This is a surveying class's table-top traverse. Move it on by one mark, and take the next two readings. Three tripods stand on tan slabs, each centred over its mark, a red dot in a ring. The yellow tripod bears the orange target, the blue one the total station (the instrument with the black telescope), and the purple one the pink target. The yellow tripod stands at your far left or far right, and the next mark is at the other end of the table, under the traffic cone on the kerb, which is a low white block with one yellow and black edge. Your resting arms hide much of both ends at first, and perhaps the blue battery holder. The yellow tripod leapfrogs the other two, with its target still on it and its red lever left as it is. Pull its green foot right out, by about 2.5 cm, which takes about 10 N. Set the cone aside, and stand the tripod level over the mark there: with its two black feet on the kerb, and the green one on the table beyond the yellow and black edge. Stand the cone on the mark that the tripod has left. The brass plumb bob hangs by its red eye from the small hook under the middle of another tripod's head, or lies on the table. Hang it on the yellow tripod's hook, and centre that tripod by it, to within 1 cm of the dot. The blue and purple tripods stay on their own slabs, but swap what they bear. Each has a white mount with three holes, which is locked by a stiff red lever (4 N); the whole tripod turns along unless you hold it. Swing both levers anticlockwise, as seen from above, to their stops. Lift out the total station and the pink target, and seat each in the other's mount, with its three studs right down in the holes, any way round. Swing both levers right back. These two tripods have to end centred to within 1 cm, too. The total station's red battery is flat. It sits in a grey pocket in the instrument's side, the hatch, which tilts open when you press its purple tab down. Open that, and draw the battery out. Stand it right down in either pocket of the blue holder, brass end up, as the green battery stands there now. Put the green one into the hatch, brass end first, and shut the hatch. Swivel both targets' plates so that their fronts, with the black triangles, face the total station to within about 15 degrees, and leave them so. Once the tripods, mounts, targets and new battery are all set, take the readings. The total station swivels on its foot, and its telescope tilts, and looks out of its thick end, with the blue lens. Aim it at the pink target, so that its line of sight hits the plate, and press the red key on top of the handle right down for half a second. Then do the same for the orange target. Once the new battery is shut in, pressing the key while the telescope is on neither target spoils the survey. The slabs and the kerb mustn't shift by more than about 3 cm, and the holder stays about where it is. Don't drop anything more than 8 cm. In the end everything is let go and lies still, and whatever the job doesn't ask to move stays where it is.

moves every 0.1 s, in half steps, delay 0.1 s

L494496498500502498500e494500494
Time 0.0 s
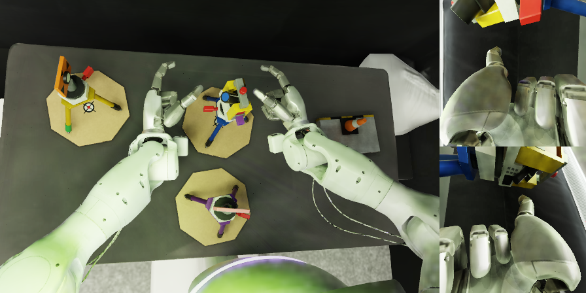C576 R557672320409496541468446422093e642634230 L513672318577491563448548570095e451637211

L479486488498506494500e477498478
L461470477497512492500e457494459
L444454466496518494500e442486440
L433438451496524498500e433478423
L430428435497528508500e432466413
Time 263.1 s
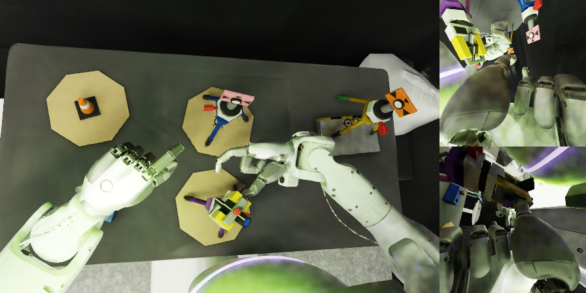C576 R537663257429510430564468430067e643650214 L505640268568551553515420558030e425616169

R494500494
R496500496
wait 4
R502500502
R506500506
R507500509
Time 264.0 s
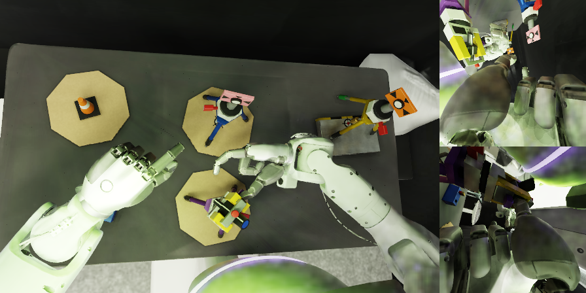C576 R536663256429510430564468430067e643650214 L505640268568551553515420558030e425616169

R508500507
R511498511
R517496519
R519496521
R517496519
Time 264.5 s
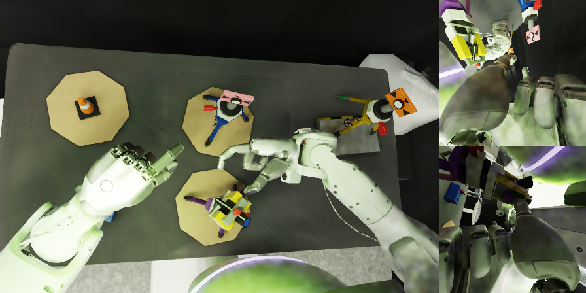C576 R540662260429510430564468430067e643649215 L505640268568551553515420558030e425616169

R513498515
R508496499498502500500
R507492486498502502500
R505494486498502502500
R505494488496502502500
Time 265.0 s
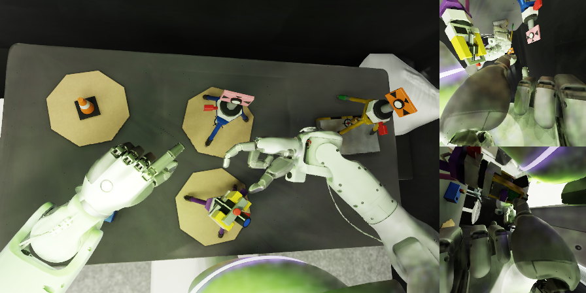C576 R542661260429509431564467430067e645649214 L505640268568551553515420558030e425616169

R505494488496504502500
R505494490
R505496492498502502500
R505496492
R503496492
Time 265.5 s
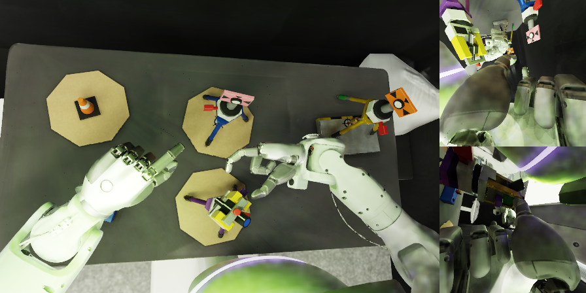C576 R543660256427506432563466430067e647648211 L505640268568551553515420558030e425616169

R502496494498502502500
R504496494
R504496494
R502496496498502500500
R502498498
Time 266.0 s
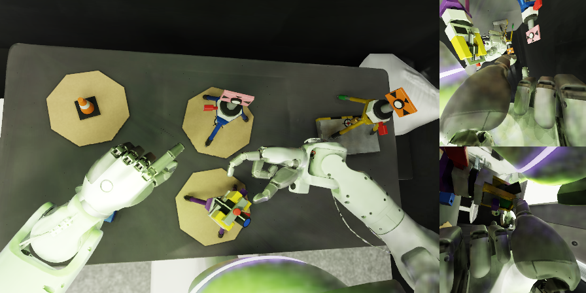C576 R543659254426504432563466430067e649648209 L505640268568551553515420558030e425616169

R502498496
R502498496500502502500
R502498496
R502496494498502502500
R502496494
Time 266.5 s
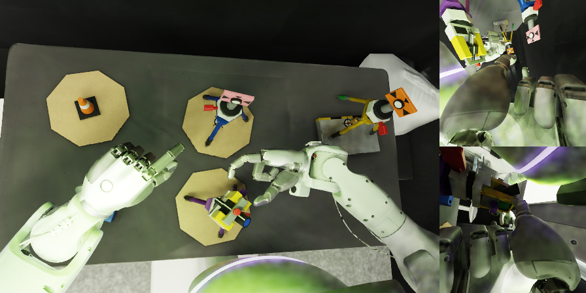C576 R544658253426503433562466429067e650647208 L505640268568551553515420558030e425616169

R502498496
R502498496
R502496496498502500500
hold
hold
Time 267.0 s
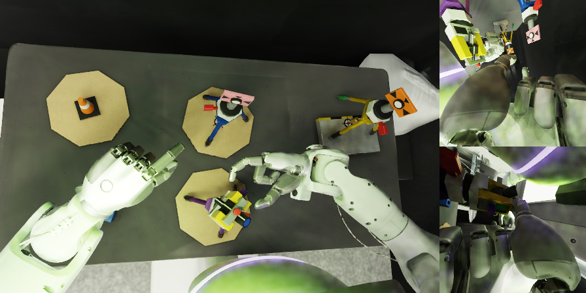C576 R544658252425501434561465429067e651647207 L505640268568551553515420558030e425616169

hold
hold
R496504496500500502500
R489510489500500504500
R485512487500498506500
R485510487
